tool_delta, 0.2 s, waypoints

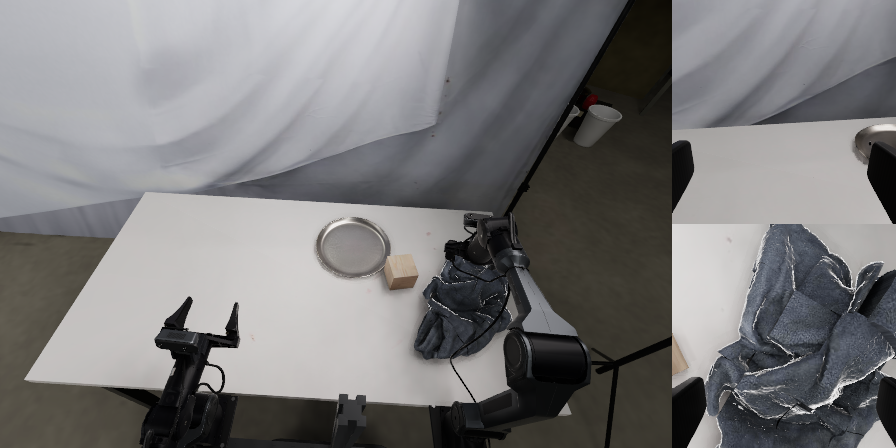R 392 691 467, 20 94 29, 95 -11 -29, 99. L -259 662 310, 9 -1 100, 99 6 -9, 100. Camera 894, 2 76 65, 100 -3 0

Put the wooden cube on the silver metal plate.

R491463500507500490501 L500500500
